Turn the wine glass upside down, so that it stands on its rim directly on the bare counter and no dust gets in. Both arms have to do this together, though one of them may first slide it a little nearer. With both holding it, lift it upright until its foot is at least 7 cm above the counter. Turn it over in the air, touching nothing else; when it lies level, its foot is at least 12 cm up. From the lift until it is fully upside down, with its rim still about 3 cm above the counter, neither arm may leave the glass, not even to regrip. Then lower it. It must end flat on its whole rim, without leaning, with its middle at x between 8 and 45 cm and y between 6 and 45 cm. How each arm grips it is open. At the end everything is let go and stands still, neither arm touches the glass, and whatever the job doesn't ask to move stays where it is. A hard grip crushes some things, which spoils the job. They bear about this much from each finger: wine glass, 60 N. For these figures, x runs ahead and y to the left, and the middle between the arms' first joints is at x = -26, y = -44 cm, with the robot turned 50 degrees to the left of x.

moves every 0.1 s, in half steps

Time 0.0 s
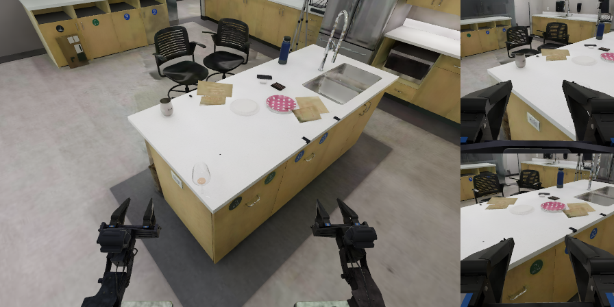C547 R586660347499498600600498501061 L440657343500494600600503500060

R481514511500496500500 L504514514498506501500
R461526521498492501500 L508528525498512501500
R429550538497486504500 L507556548495520504500
R411564551497482504500 L512572563494528507500
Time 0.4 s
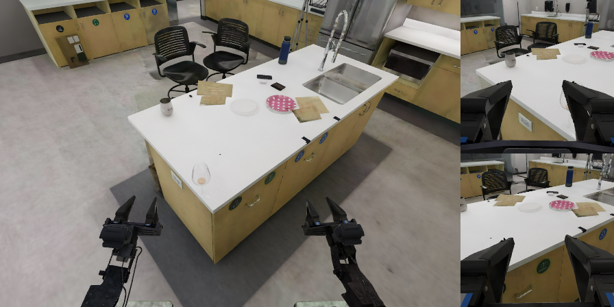C547 R577665352492499600600497508061 L442662348509495599600502491060

R401574558496480502500 L517582569492534506500
R400574559498480501500 L519582568491536504500
R400568559498480501500 L518572571495536503500
R396558561501480502500 L516568572496534502500
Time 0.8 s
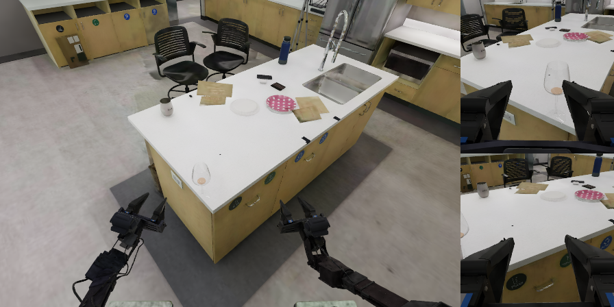C547 R559681362480504598598497520061 L447678360531502595595504469060

R394556561501480502500 L515566573498534501500
R392556562504478503500 L515564573498534501500
R392556562504478503500 L511564574499532503500
R394556561502478504500 L511564574499532503500
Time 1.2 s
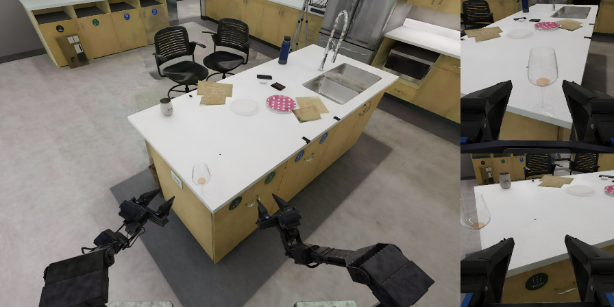C547 R543692371469505595595497531061 L450690371549506587587504451060

R391554560502478504500 L510564573499532503500
R391554560502478504500 L512562572499532503500
R391552560502476504500 L510562573499532503500
R391550560502478504500 L512560572499534503500
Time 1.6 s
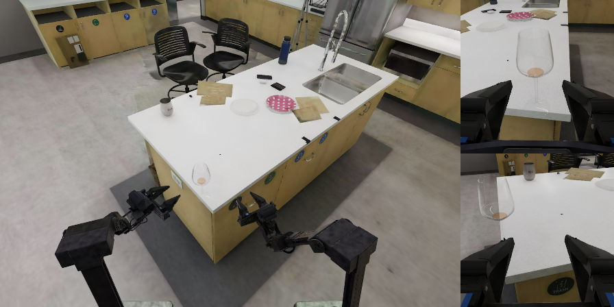C547 R522707383455507589589498545061 L454706385567510573574503432060

R391550560502478504500 L514560571498534501500
R390550561502478504500 L515558573498534501500
R390548561502476504500 L517556574499534503500
R390546563502476504500 L517554574500534504500
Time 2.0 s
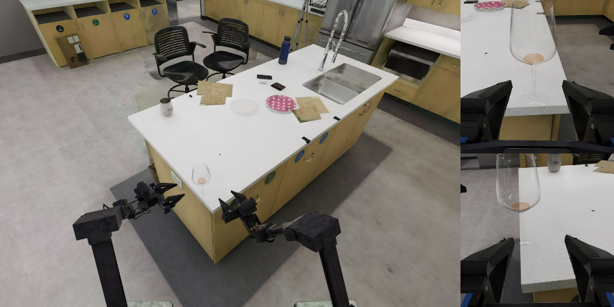C547 R503721393443509582582499557061 L456720397581513557558500418060

R404534554502480504500 L515544564502530504500
R420520547502484504500 L511530557501524502500
R441500535504488505500 L506512541503516501500
R457486527504492505500 L501498530505510502500
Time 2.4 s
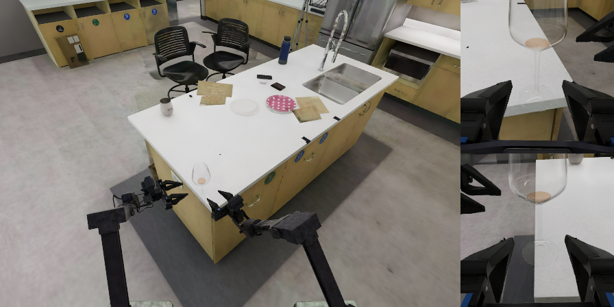C547 R491731399436511576577499564061 L459730405588515545546499411060

R475472518506496504500 L499486521505506502500
R486468513504498505500 L498476514
R492464511505500506500 L496472511
R494460510505500506500 L496470511
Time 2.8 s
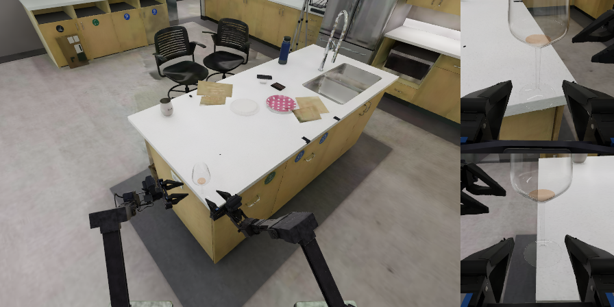C547 R489732400435511575576499565061 L459731405589516543544499410060

R493460508505500506500 L497470512
R494458510505500506500 L497470512
R493460508507500506500 L498474510
R494464507506500504500 L497476508
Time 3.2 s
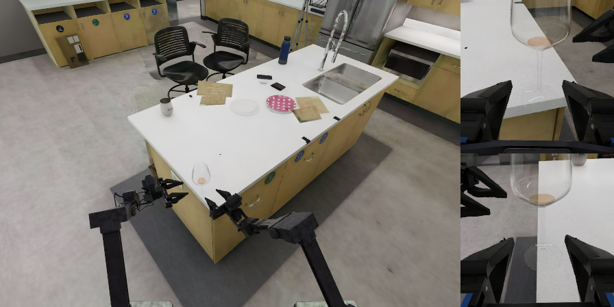C547 R488730400435509576576500565061 L459730406589515543544500410060

R495472504 L498480505
R499486503 L497486504
R501494502 L499492503
hold
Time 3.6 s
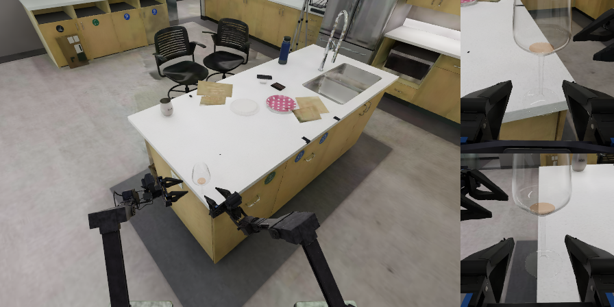C547 R488728401435508576576500565061 L459728407589515544544501410060

hold
hold
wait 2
R500500500500500500471 L510518502498500501472
R500500500500500500471 L519536507498498501472
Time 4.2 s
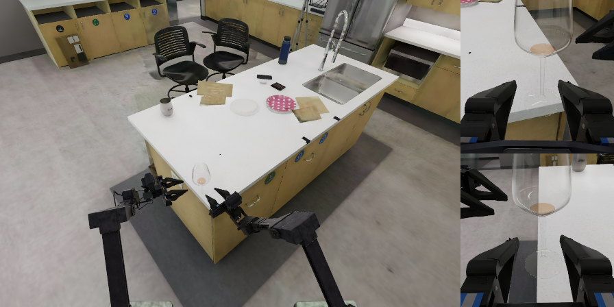C547 R488727401435508576576500565042 L459728407589515544544502410042

R494508512500500500483 L541568512495498504483
R489518519 L560598514494500507500
R477536535 L575606518493500508500
R471558547 L581602521494500507500
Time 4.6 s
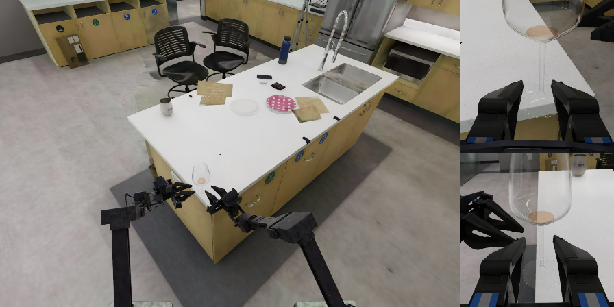C547 R485727406435506576576499565032 L469740411588518545545501411033

R463558553495498498500 L573582523494500507500
R460552556 L563568521494500507500
R465544548 L543548515495498504500
R469536541496498497500 L529536510
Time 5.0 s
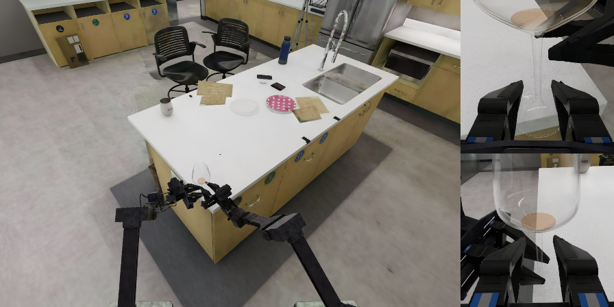C547 R478732414434506575575499566032 L479747415587522544545502411033

R480528527 L514526502
R486524518 L505522497
R495522509 L499522494
R499522503 L499520494
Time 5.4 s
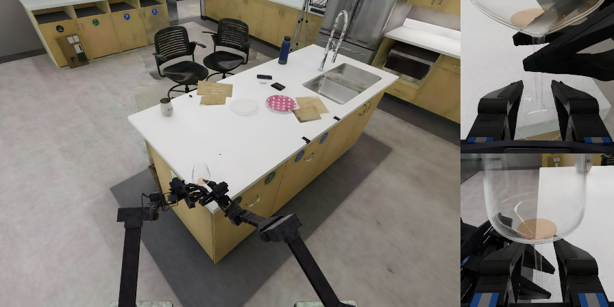C547 R475733419434507575575499566032 L481748416587522545546502411033

R502522499 L499522494
R502520499 L501522493
R501520497 L500516496
R502516499 L501508497
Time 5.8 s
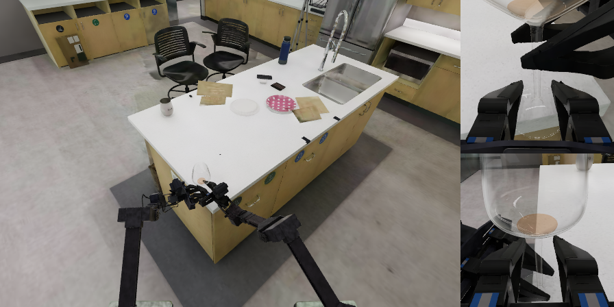C547 R475735418434508575575499566032 L481750416587522545546501411033

R502508499
R502504499 L501504497
hold
hold
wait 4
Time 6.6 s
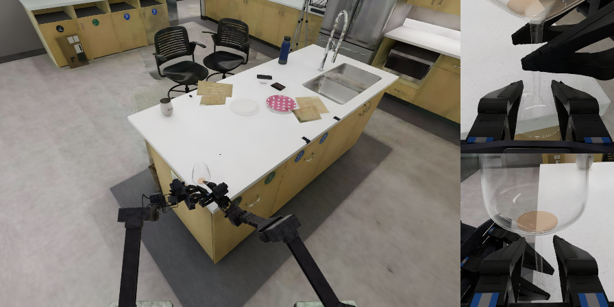C547 R475735418434508575575499566032 L481751416587522545546501411033

R504502498500500500468 L500502500500500500468
R504502494500500500468 L500502500500500500468
R504502494500500500483 L500498500500500500482
R503502496500500500492 L502498499501502502495
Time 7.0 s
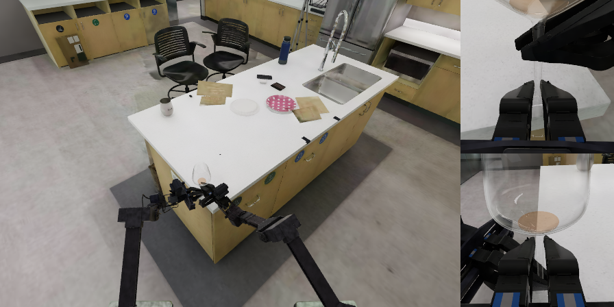C547 R475735418434507574575500567010 L481751416586522545546500411006

R502502499499500498492 L500500500501500502495
R504502498499500498492 L500500500501500502495
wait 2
R501480497 L500478500
R499462498 L498458501
R498428501 L496424502
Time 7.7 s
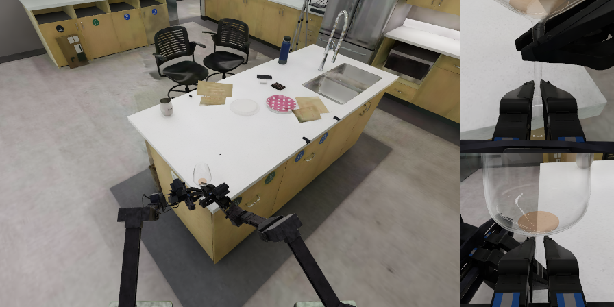C547 R476734417434509574575500566010 L481749415586524544546500411006

R500396504 L496392506
R498378505 L497376508
R496382502 L498378505
R498420501 L497416504
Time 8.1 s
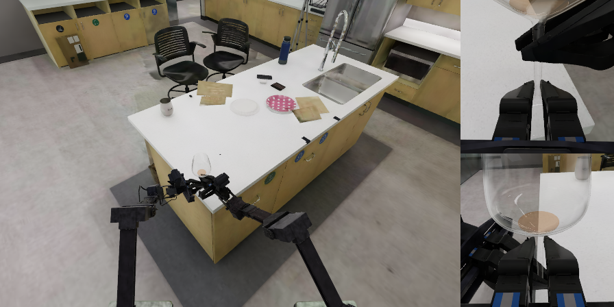C547 R476719417434509575575500566010 L481735415586524544546500411006

R498452501 L497450504
R501478502 L498474501
R498480501 L497478504
R496480502 L497478504
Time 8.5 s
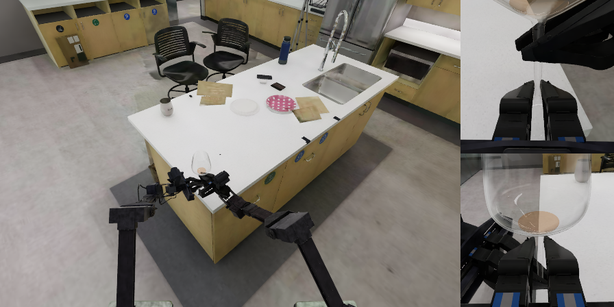C547 R476716417434509574575500566010 L481731415586524544546500411006

R499480503 L497478504
R498482501 L497478504
R498488501 L499486503
R498496501 L499490503
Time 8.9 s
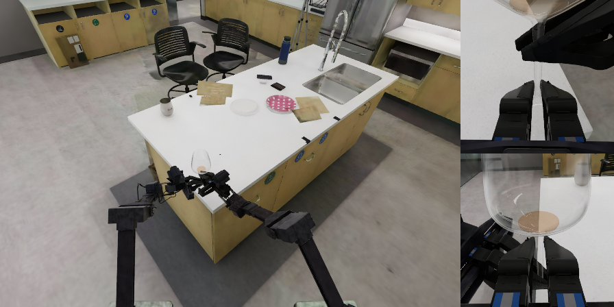C547 R476713417434508574575499567010 L481729415586524545546501411005

L498494501
L498496501
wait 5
R500496500506496499492 L501494502505504497495
R499492498513494498491 L502490504514506498495
R498482492527488496491 L502482508530512497495
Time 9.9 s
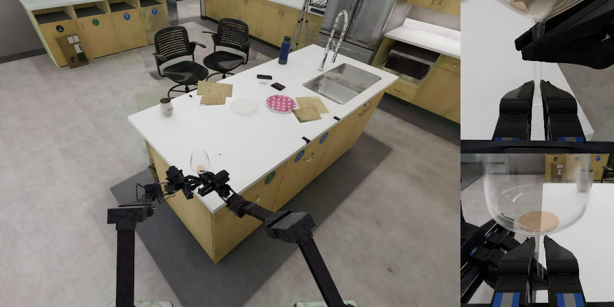C547 R475711417432503573573495568010 L480726416587520544544505410006

R500484487538484491491 L507480510540518496495
R502486481550478485492 L511478508552524497495
R504492476558474481491 L515482504559528499495
R509498472560474476491 L518484500563528501495
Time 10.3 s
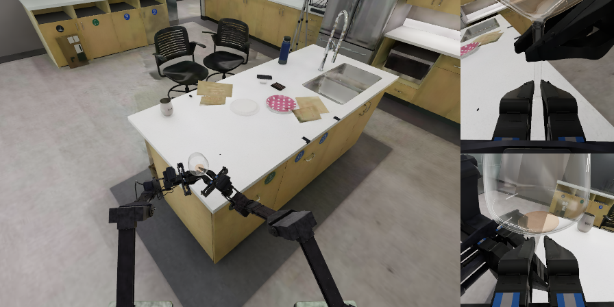C547 R474703414422486561562466571010 L481718418593504536532536413006

R510500471559476474491 L517486499563526503495
R512504474560478472491 L519486498565526507495
R513508476560478472491 L521486497564524509495
R517512479559480470491 L521490499563520512495
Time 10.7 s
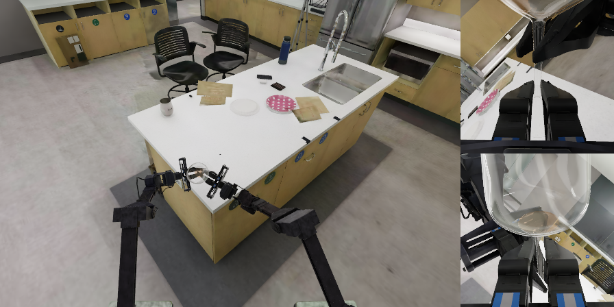C547 R475699408412479542544431557010 L483711418597494522519571433006

R520516482557482466491 L523492498564520514495
R523522489556486464491 L527498501565518516495
R525524492556488464491 L527500501565514516495
R525528497555490463491 L529504504563510516495
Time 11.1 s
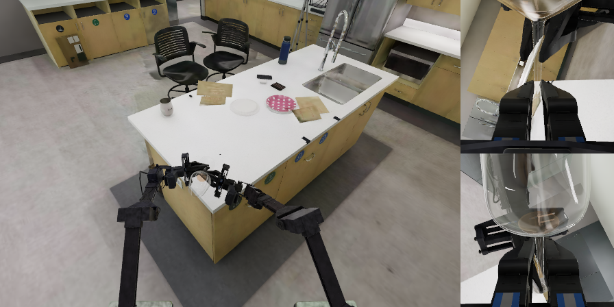C547 R477700405405485527522406528010 L487706418599496510507595468006

R526530503555494463491 L529508506564508518495
R528534511557498462491 L529508510565504520495
R530532517557500462491 L529508515565502520495
R531530523556504460491 L531508519564498518495
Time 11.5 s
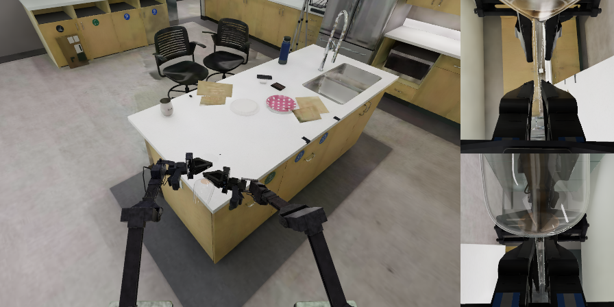C547 R481704406402498521499401490010 L490703419600503507496599512006

R532526529556506460491 L530508521564494518495
R532524536555510463491 L530506526564490518495
R533516542556514464491 L531496527566488517495
R533508546558516468491 L528494527566486517495
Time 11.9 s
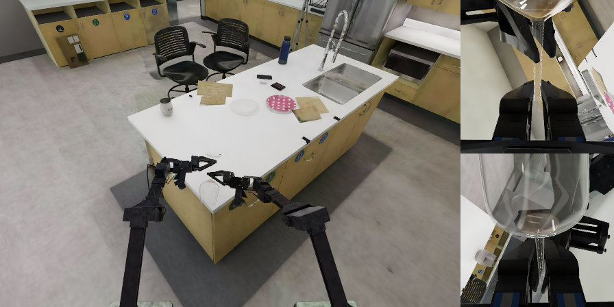C547 R486709411405512529475415454010 L495702423599508515486585551006

R529506548558518468491 L526494527565482516495
R529506548557522471491 L525496526566480513495
R529504548556524473491 L525496526565478511495
R527504547556526478491 L524500522563476508495
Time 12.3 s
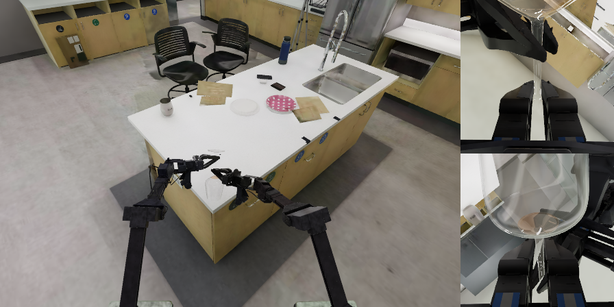C547 R490711420412516545454447429010 L498699427596504529473554580006

R525502548557528480491 L520498519563474506495
R522504542556530482491 L516506515561472502495
R518512538553530486491 L513514509560472500495
R511516528547526491491 L509524505551474500495
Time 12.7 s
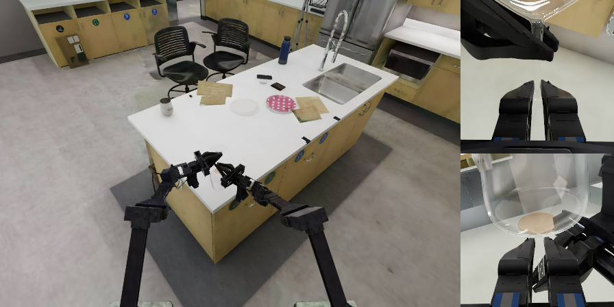C547 R494710427423505563437485424010 L500696429590489542460517590006

R508514521540524496491 L504524500544476499495
R504508514529516500491 L500522500530480497495
R500506509521512501491 L500522500521486497495
R500520504510506502491 L496534502510492498495
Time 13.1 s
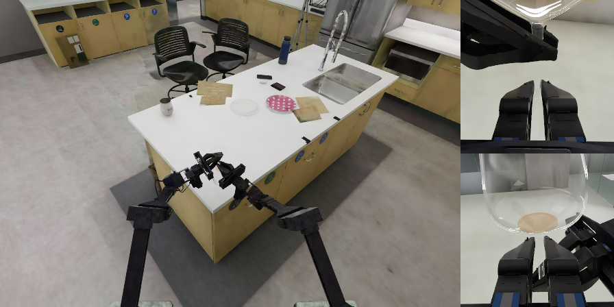C547 R495710430429493570430500429010 L501695428585477548451499587006

R501532502 L499546503
R499552498 L501564502
R499558498 L499572503
R500560500 L499572503
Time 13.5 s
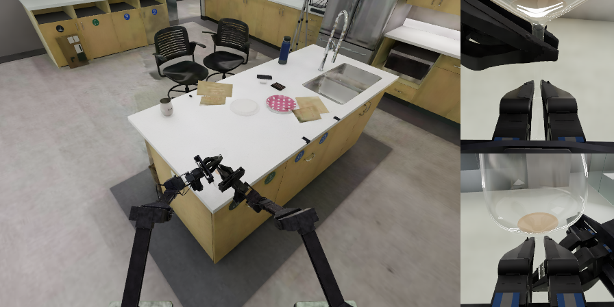C547 R495716430429493570429501429010 L500701428584476549450499586006

R500554500 L502568504
R500546500 L500558504
R500542500 L503554501
R500536500 L501550502
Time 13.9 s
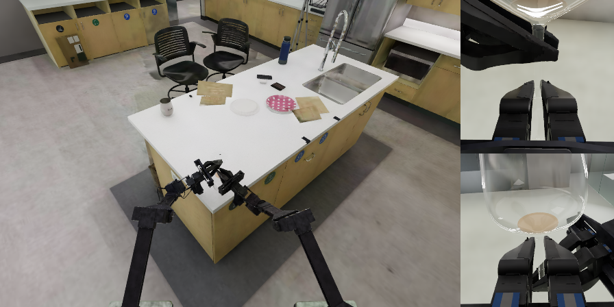C547 R494723430429493570429500429010 L500707429584476549450499586006

R502534499 L503548501
R502526499 L503538501
R502520499 L501532502
R502514499 L501526502
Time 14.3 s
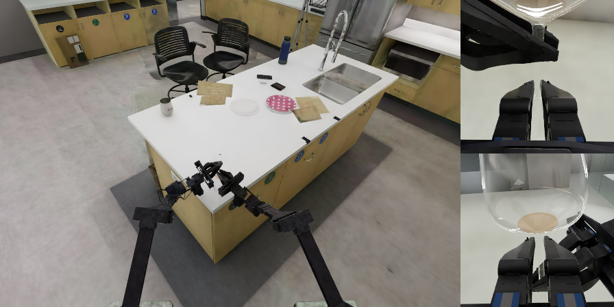C547 R494725430429493570429500429010 L500710429584476549450499586006

R502512499 L503524501
R502512499 L501526502
R502514499 L503526501
R499506498 L500518500
R502506499 L500518500
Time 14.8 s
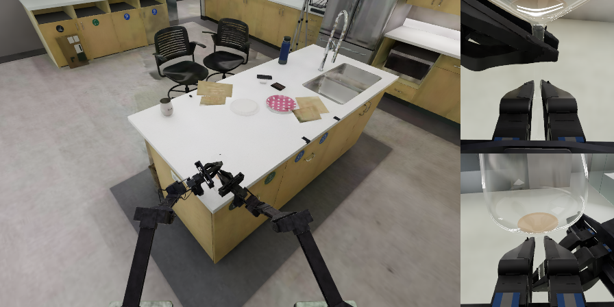C547 R495725430430492571429500429010 L501710429584476548450499587006

R499508498 L500516500
R499508498 L500516500
R502506499 L499516498
R499506498 L499514498
R500506500 L499514498
R499506498 L499514498
R499506498 L501514497
R502504499 L500514500
R499504498 L500514500
R499506498 L499514498
L499514498
L497516499
L501514497
R499504498 L501512497
R499504498499500498523 L501512497497500504527
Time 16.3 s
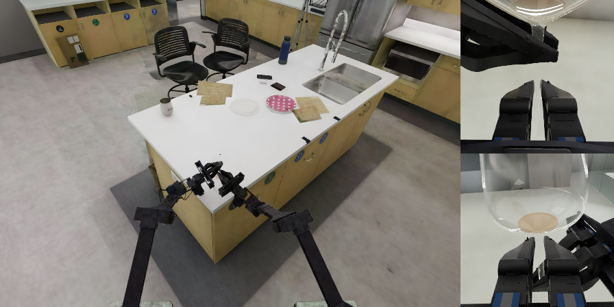C547 R495725430430492571429500430010 L501710429584475548450499587006

R499502498499500498523 L501512497497500504527
R499500498500500500517 L499506498496500500520
R498486501 L496488502
R499486503 L496484502
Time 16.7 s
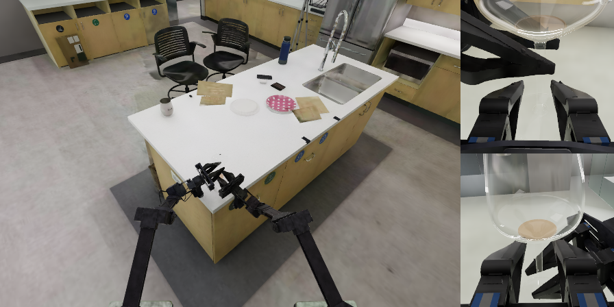C547 R495728430430494571429500429031 L501714428584479549449499586031

R499486503 L496486502
R499486503 L498486501
R504486500 L491482500
R507482497 L486478498
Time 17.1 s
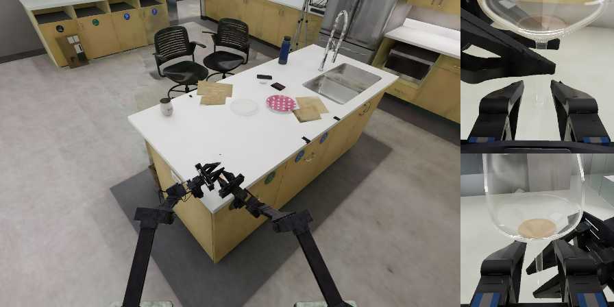C547 R495728429429494571429499429031 L501714428584478549450500586031

R515482490 L476480496
R522474490 L473484491
R527474483 L466490485
R535478477 L464490480
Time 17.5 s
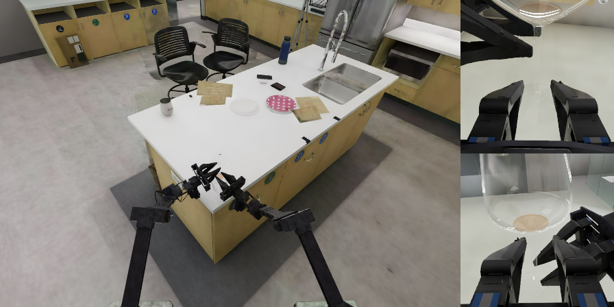C547 R497728425429494570430499429031 L496713426584478549450501586031

R551478467 L449490471
R563478459 L435490465
R564482454 L431492462
R566484453 L429494463
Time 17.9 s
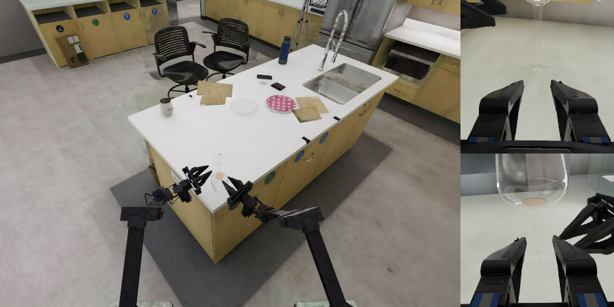C547 R506727417429494570430500429031 L485712420584478550449501586031

R553484462 L445494468
R541484470 L460496472
R526488485 L481494483
R515488495 L496494491
